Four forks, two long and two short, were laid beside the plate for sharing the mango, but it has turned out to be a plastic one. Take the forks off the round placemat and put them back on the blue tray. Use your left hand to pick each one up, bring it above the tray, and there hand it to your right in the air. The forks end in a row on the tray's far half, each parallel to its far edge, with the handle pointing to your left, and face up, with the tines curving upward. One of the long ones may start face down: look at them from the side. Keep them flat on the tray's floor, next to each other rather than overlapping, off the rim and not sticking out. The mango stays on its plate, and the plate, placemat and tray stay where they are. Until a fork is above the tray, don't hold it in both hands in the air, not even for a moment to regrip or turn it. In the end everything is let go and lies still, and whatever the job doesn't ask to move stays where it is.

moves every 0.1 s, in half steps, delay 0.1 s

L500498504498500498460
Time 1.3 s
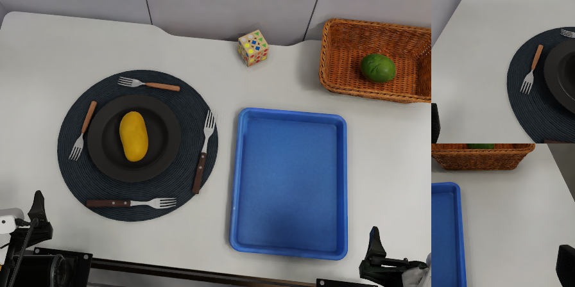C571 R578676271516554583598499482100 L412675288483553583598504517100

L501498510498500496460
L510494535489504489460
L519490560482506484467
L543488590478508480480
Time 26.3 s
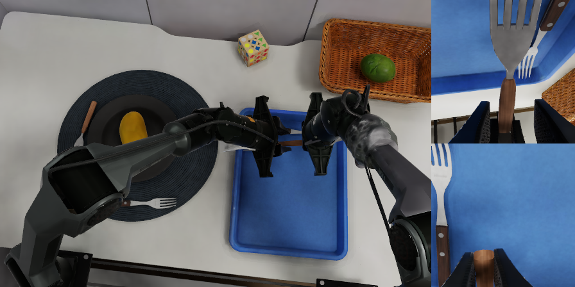C571 R549715325496599512501512401012 L535713326567573511498487599031

R487506506499444488490 L377434500499500508500
R479510510496408480490 L348488522500498518511
R476512515497384474490 L323530539501498526511
R476514515493368471490 L297558540501500530505
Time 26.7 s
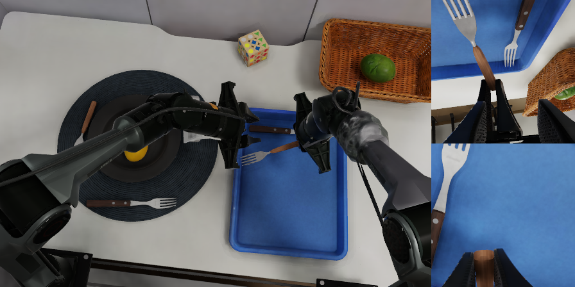C571 R546717326497599511535511407012 L515701328564576513496486599038

R477514513490362469490 L280564530500500532500
R477514513488360469490 L278560500498502530500
R475514513486360469490 L284556477493504527500
R475514513484360470490 L300552447491506523500
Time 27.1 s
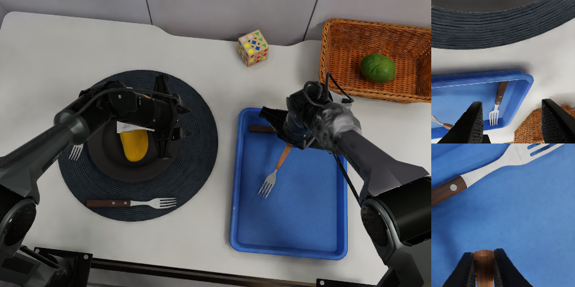C571 R542720328506600506591498458012 L479709334551585515496485599041

R475514513482362470490 L314550427486506520500
R475512513480362470490 L338546402484506514500
R473512513478364470490 L354544388483506508500
R473512513476364471490 L382540373482506502500
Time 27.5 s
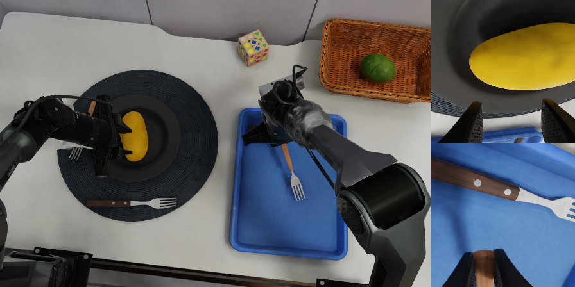C571 R537724330517598504588483544012 L445717322541591510497491600041

R473512513474364469490 L404536364482506498500
R475510513474376471490 L437528374483506496500
R477508511475386473490 L461524388485506494500
R485502508481420478490 L483516423489504493500
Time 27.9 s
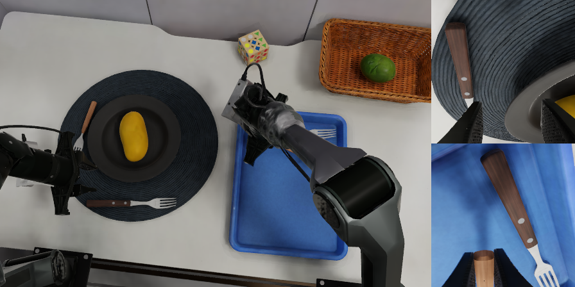C571 R532727332526597506541484590012 L432721305541591504498497600041

R493498507488446483490 L494510450491504493500
R501494506495474491490 L503504471493504495500
R503492506499488494490 L504504479496502496500
R505492505 L506504481496502496500
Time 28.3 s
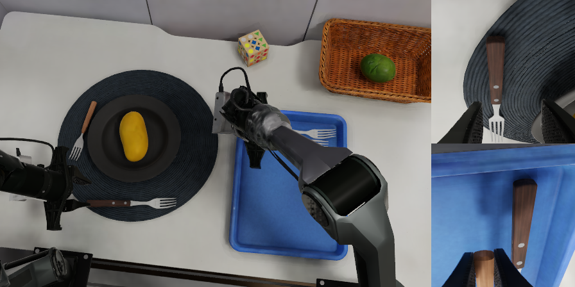C571 R530728333530595507512489599012 L430722299543590501499499600041

R504492504 L506504481496502496500
R504492504 L506504483494502497500
R504492504 L506504483494500497500
R502494504 L504504485
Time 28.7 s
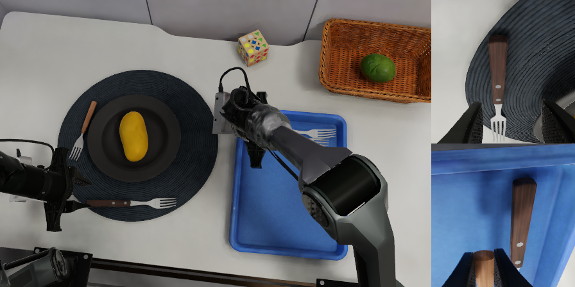C571 R531727333531595507511489599012 L430722299543590501499499600041

R500496502 L503502490
L501502494
hold
hold
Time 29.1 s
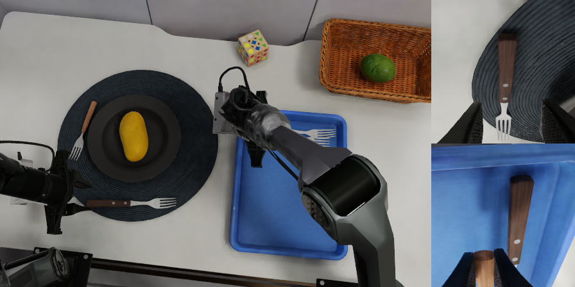C571 R531727334531595508510489599012 L431722297544590499499501600041

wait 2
R500504502 L500514502
R500510502 L503528506502502498500
R498522502 L501556506
R498536502 L499576508504498502500
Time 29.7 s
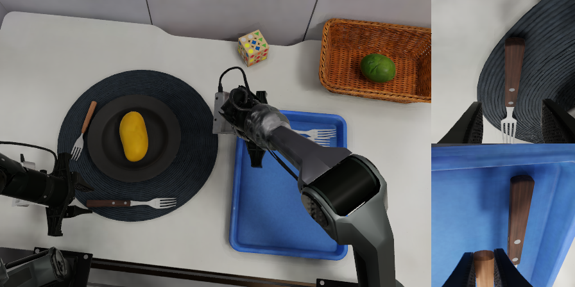C571 R531727333532595508510489599012 L431725296545589497501503600041

R496540502 L497568508504496504500
R498540502 L495552511504496504500
R500534500 L495534511504498504500
R502530496 L497526508
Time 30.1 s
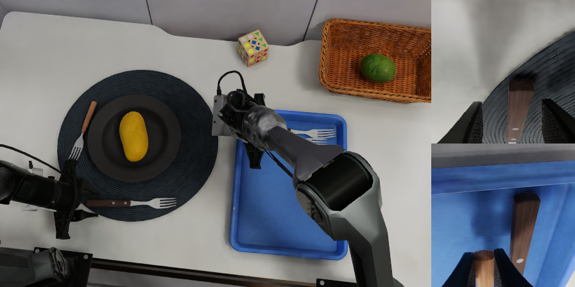C571 R530732334532595508509489599012 L431735296545589498500503600041

R502520496 L497516506
R502514496 L497508506
R502512496 L496506504
R502510496 L496506504
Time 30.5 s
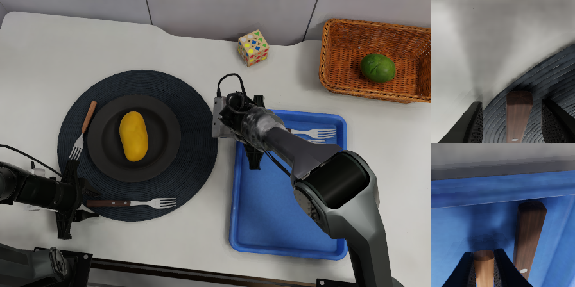C571 R530734334532595508509488599012 L431737296546589498501502600041

R502510496 L496506504
R502508496 L496506504
R502506498500500500514 L496504504500498504460
R502502500500500500514 L496502502500498504460
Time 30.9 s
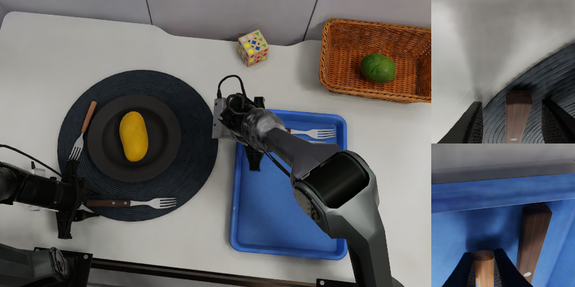C571 R530735334531595508510489599013 L432737297546589499500501600034

R502502500500500500511 L496500498500500502474
L496500496498500502485
L498498498498500502485
L498498498498500502485
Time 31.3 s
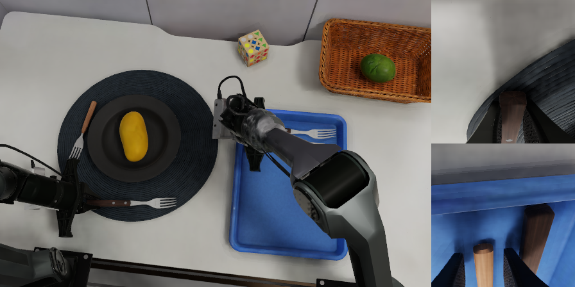C571 R531735334531595508509488599025 L432737297545589500499501600015

L496500496
L496500498
L496500498
L496500498
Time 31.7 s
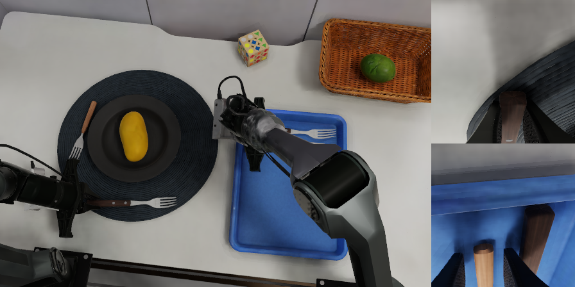C571 R531735334531595508509488599025 L432737297545589499498502600015

hold
R498482502 L500484504502502500490
R498466502 L503468508
R500432500502498502500 L503438506
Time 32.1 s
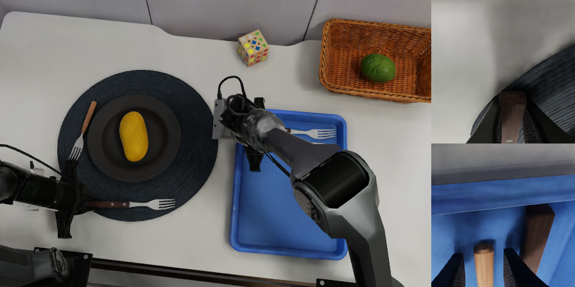C571 R531735333532595508509489599025 L431736296543590499500502600015

R500400500505498505500 L505412505
R500414500505504505500 L509428505500498496490
R502442496503508506500 L511454507
R518458482506536513511 L528470535500498500490
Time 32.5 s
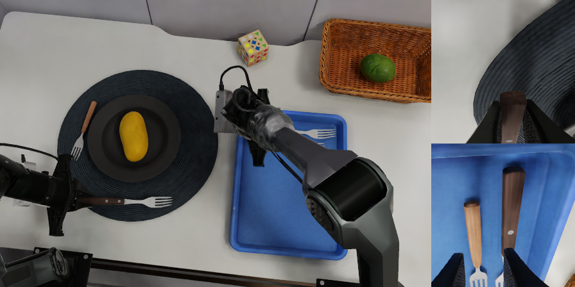C571 R531723334531595511510486598025 L430726297541591499500501600015

R533458470510562519511 L546470565505498505490
R555448453515598526505 L587460592509496505490
R566444444520620532500 L619454607513492505490
R567446434522632534500 L660446596513490494490
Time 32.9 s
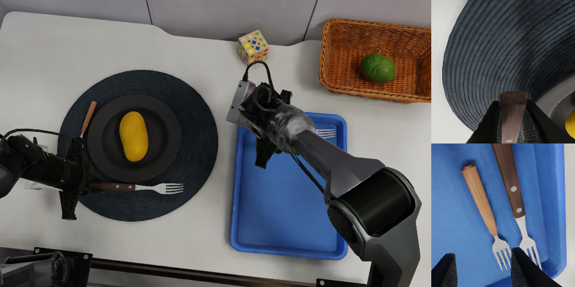C571 R538717328526596507545482587035 L438723306537593501502499600015

R564450430522636534500 L691440582514490486490
R549460436520638534500 L705448567510490479490
R538468443518638534500 L712458560507490473490
R511478475514638535500 L708478556505490471490
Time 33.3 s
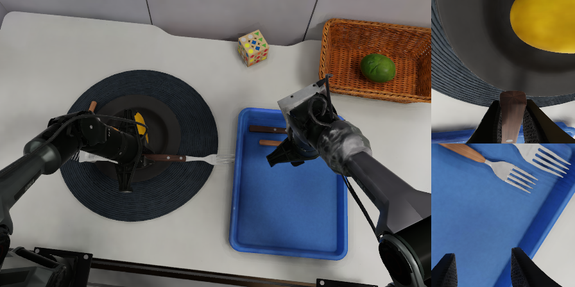C571 R550709314513599504597487519035 L472716320541591508500491600015

R490486501512638533500 L704492555501492472490
R471494528508640533500 L698506541499492472490
R463496545506640534500 L697514529497492472490
R458496557502640534500 L665514513497492474490
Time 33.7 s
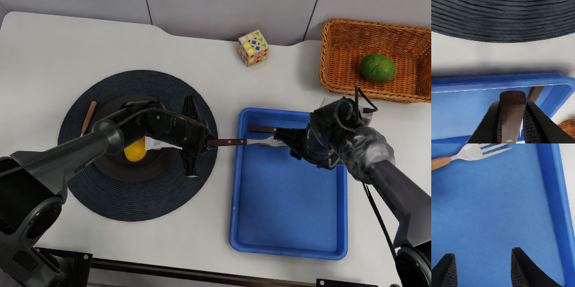C571 R548708314502600504588500453035 L500719327550586510498490599015

R459496561500638534500 L635510504495492478490
R464494557498622530500 L583498502496494484490
R468494550495606527500 L549490504499494488490
R478494535496570519500 L525482503499496490490
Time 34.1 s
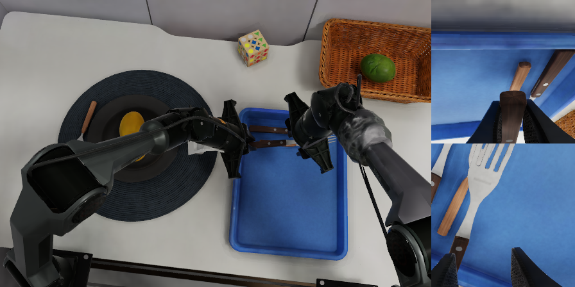C571 R542709323492599507533509406035 L519724327556582510495491600015

R485494524497542512500 L517480506499496492490
R490494515501518508500 L515480506499498492490
R493492511503508506500 L515482506499498492490
R495492509503504506500 L515482506499498492490
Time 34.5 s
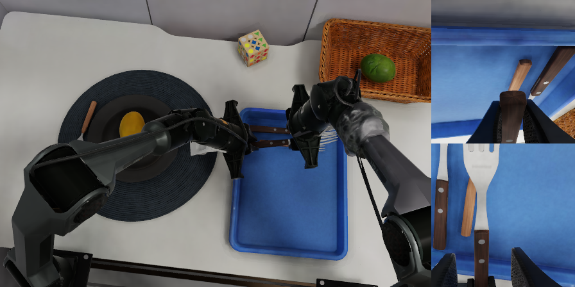C571 R540709326489599507509508401035 L520724327557582510494492599015

R495492509 L510484503
R495492507 L506490501
R495494507 L502494500
R496494504 L502496498
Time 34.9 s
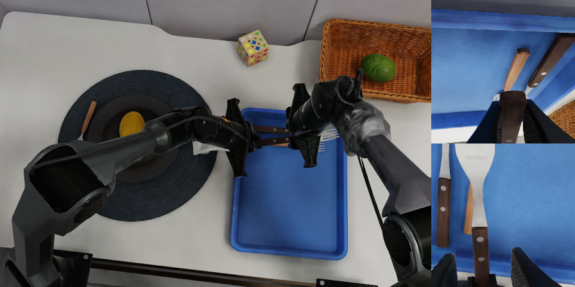C571 R539709327488599508508509401035 L522722328559580511492492599015

R498496504 L502498498
hold
hold
hold
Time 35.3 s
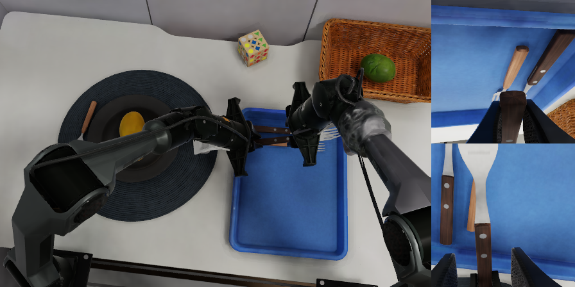C571 R539708327487599509507510401035 L522722328559580511492492599015

hold
R498508500
R496516500
R492534503500500498500
R490552501
R491556495
R493552493
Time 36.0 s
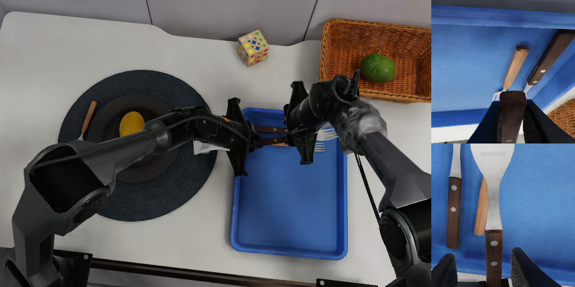C571 R539712329487599510507511401035 L522722328559580511493492599015

R495538491
R495530491
R495522489
R497518488
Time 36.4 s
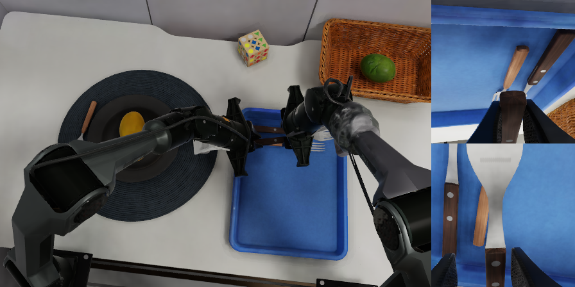C571 R538717330487599511507512401035 L522722328559580511493492599015

R496514486
R498512486
R498512486
R498512486
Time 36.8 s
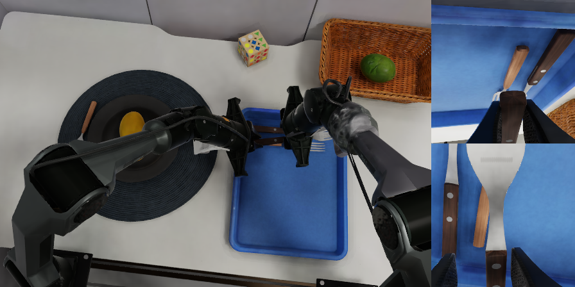C571 R538718330487599510507511401035 L522722328559580511493492599015

R499508490496500496465
R499506494498502498465
R500502496498502498481
R500500500500500498488
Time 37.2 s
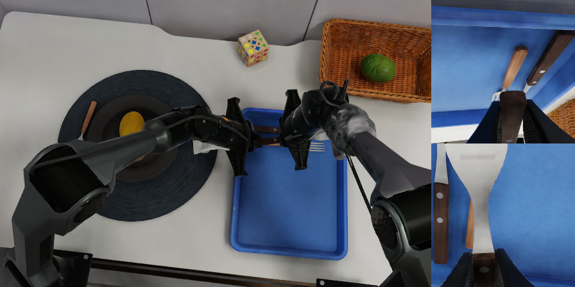C571 R537719328488599509507510401013 L522722328559580511492492599015

R500500500500500498488
R500500500500500500488
hold
hold
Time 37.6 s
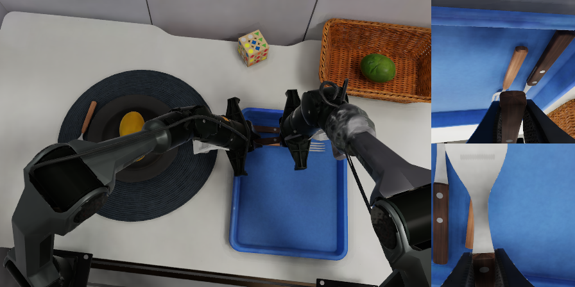C571 R537719328488599509507510401013 L522722328559580511493492599015

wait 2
L500500500500500500517
L500500500500500500517
L498500498500500502513
L498500498
hold
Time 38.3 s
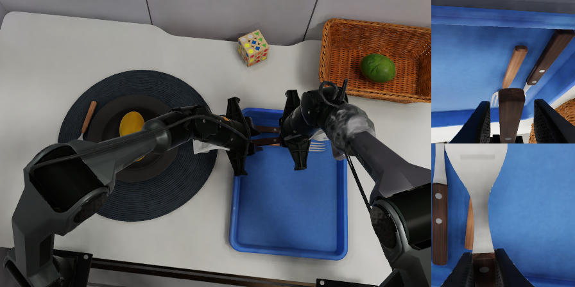C571 R537719328488599509506509401013 L522722328559580511492492599031

hold
hold
L498498498
L498494498
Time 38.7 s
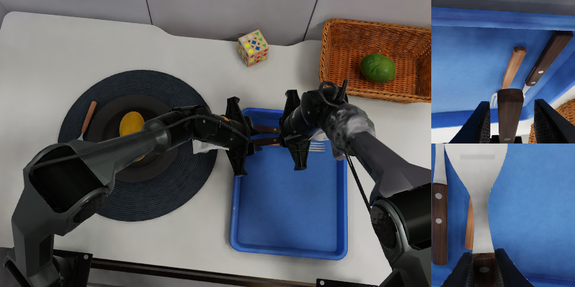C571 R537719328488599509506509401013 L521721328559580511492492599031

R502504498498502502490 L469454494
R502508496496502504490 L440414489500500498500
R500528484492512517490 L414410492504506504500
R501548474485520530490 L400430502509512509500
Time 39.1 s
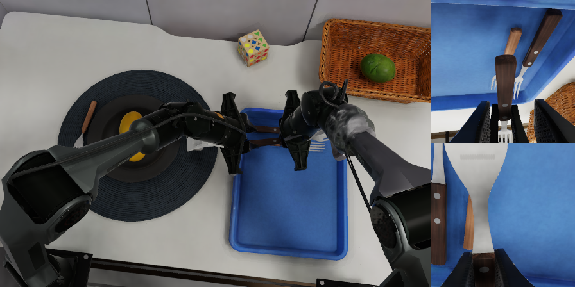C571 R537719328487599508506509401013 L517711327560579512494490599031

R503550475488524532490 L391484533525536525500
R504544481489524527490 L386528558539558538500
R501524494496516517490 L368554580550582551500
R500510500499510510490 L354560594553596554500
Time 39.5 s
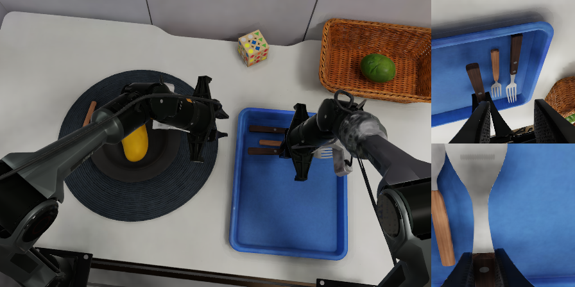C571 R538726323473596503493501400013 L500706334553584512516476596031

R500504502500504504490 L338560591547604557500
L327558585539608560500
L315554570529610559500
L306552559519612558500
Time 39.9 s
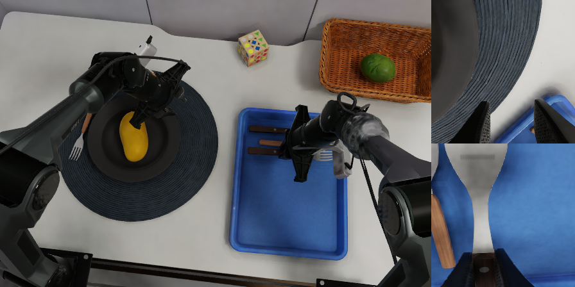C571 R538727323470595504491501400013 L475713350532594512572468562031

L297546542508612555500
L292542530498612553500
L317534515491596543500
L344528506486580536500
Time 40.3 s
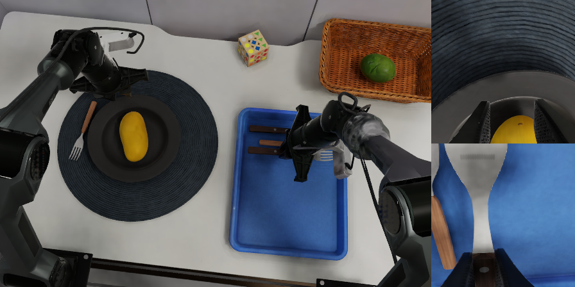C571 R538727323470595504490501400013 L443719358508600505600492505031

L401518497488550521500
L445514496491530511500
L477510495495514505500
L490510497496506500500
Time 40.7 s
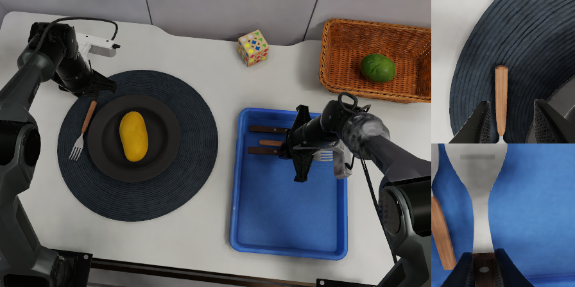C571 R538727323470595504490501400013 L428721359496600500597504476031

L494510497
L494508497
L494510497
L494510497
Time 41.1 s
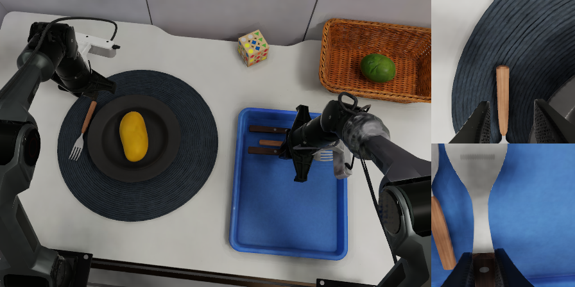C571 R538727323470595504490501400013 L427721358496600500597504475031

L496508496
L498504498
hold
hold
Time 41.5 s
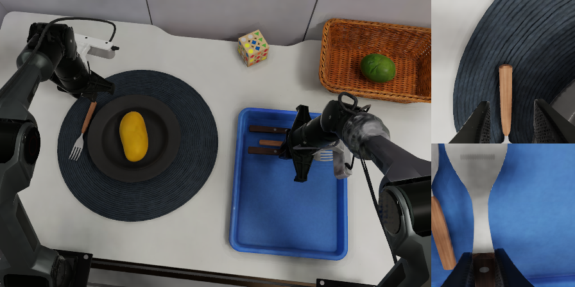C571 R538727323470595504490501400013 L426722358496600499597503475031

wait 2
L500506500498500500500
L500512500496500500500
L498526500490500501500
L498536500488500501500
R500512502 L498542500484498502500
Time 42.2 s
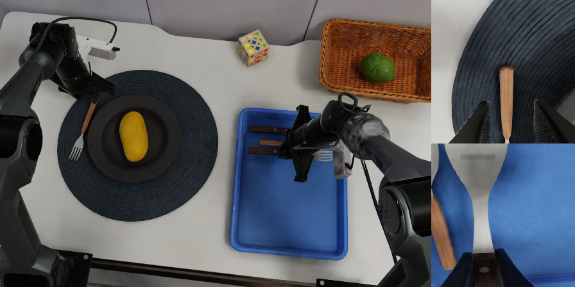C571 R538727323470595504490501400013 L426725358496600496597503475031

R502524502 L500546498482498502500
R504532502 L500542498486498502500
R504534502 L502540498488500501500
R502530502 L502532498494500501500
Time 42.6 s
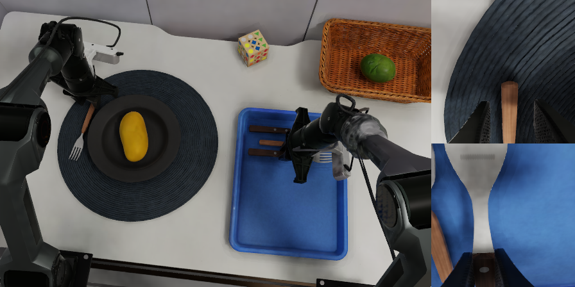C571 R538731323470595503490500400013 L426733358495599487597501475031

R500528502 L502528500
R500518502 L504518500
R500510502 L504512502
R500504502 L504508502
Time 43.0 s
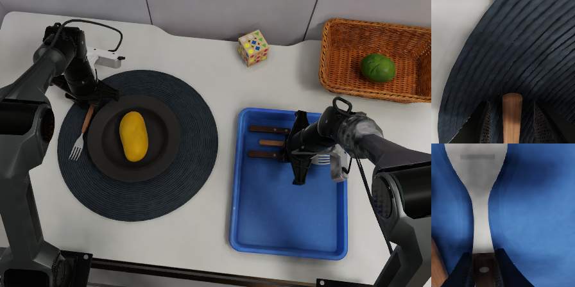C571 R539736324470595504490501400013 L426737357495598483597501475031

L504506502
L504506500
L504506500
R500500500500502500514 L504504500502500500469
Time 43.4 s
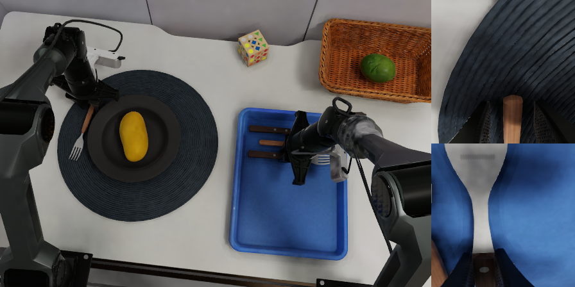C571 R539736324470595504490501400013 L426737358495599484597501475031

R500500500500502500513 L504502498500500500469
R500500500500502500509 L502500498500500500483
L502496498500500500489
L502498498500500500489
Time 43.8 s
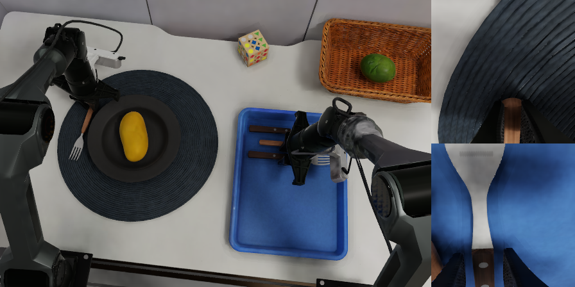C571 R539736324470595504490501400024 L426737358495599484597501475012

L502498498500500500489
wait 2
R498482500 L500474502506500499490
R496466502 L500450504514500500490
R498432502 L501398506532500498490
R500406498 L501358508546500497490
R500424500 L516378502540492495490
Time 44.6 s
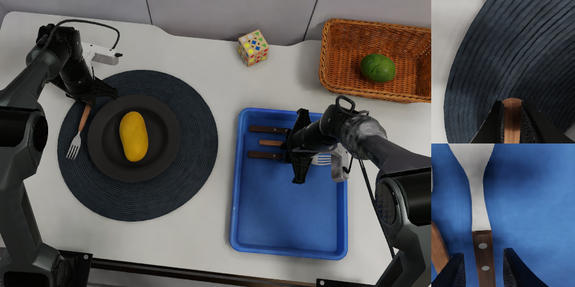C571 R538730324470595505487501401024 L426727357496600494597502475012

R500452500 L532416496528482495490
R498470504502496498512 L571444474514452486490
R497468508502496498512 L607450453507430477490
R488426521508502499505 L636446440504412469490
